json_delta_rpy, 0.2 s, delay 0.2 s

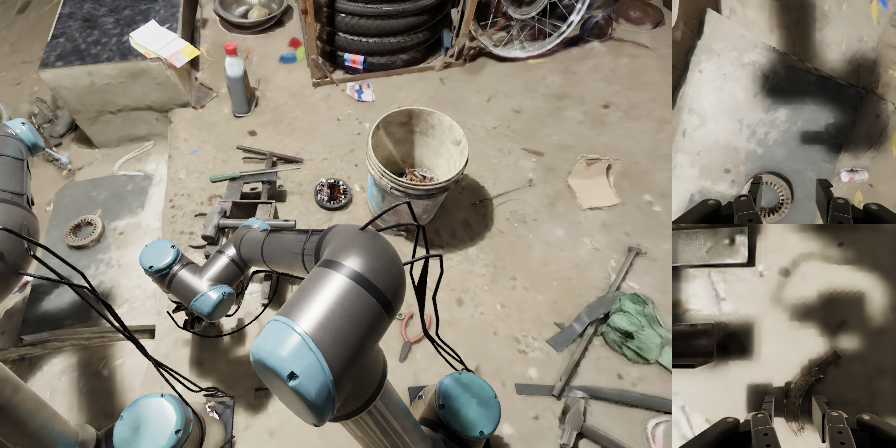R 285 277 21, 1 0 -100, -99 12 -1, 38. L 507 723 181, -1 0 -100, -43 90 0, 51. Camera -120 -47 1004, 56 -2 -83, -7 -100 -2

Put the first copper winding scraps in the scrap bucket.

{"right": {"position": {"x": 0.0, "y": -0.1, "z": -1.5}, "grip": 0.00}}
